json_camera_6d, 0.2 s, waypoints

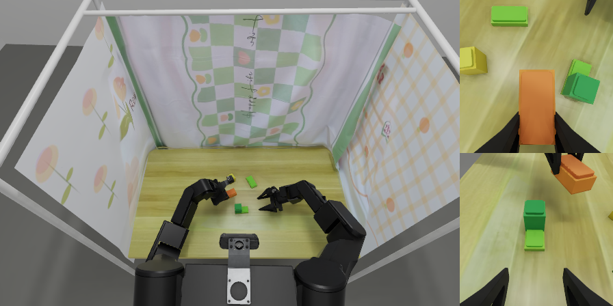R 142 234 1275, -85 34 39, -7 -83 56, 52. L -20 195 1273, 51 29 81, 43 73 -53, 29. Camera 1249, -2 -56 -83
{"right": {"position": [0.142, 0.234, 1.275], "rotation": [-0.518, -0.445, -0.731, -0.075, -0.827, 0.557], "gripper": 0.052}, "left": {"position": [-0.020, 0.195, 1.273], "rotation": [0.746, -0.619, -0.246, 0.429, 0.729, -0.533], "gripper": 0.029}}

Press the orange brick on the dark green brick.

{"right": {"position": [0.142, 0.234, 1.275], "rotation": [-0.517, -0.445, -0.732, -0.076, -0.827, 0.557], "gripper": 0.054}, "left": {"position": [-0.005, 0.203, 1.257], "rotation": [0.799, -0.512, -0.316, 0.284, 0.784, -0.552], "gripper": 0.019}}
